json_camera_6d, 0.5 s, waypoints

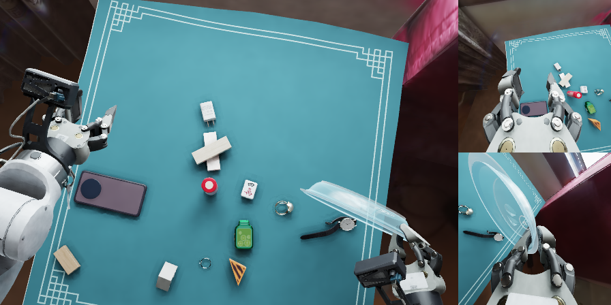R 303 135 700, -2 -83 56, 72 -40 -57, 9. L -224 -77 678, 25 -67 70, 95 30 -5, 48. Camera 948, 0 -16 -99
{"right": {"position": [0.303, 0.135, 0.700], "rotation": [-0.698, -0.390, -0.601, 0.716, -0.397, -0.574], "gripper": 0.009}, "left": {"position": [-0.224, -0.077, 0.678], "rotation": [0.180, -0.682, -0.709, 0.952, 0.303, -0.050], "gripper": 0.048}}

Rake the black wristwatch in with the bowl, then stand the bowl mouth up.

{"right": {"position": [0.295, 0.070, 0.684], "rotation": [-0.424, -0.605, -0.674, 0.905, -0.294, -0.306], "gripper": 0.000}, "left": {"position": [-0.225, -0.077, 0.678], "rotation": [0.180, -0.682, -0.709, 0.952, 0.303, -0.050], "gripper": 0.048}}
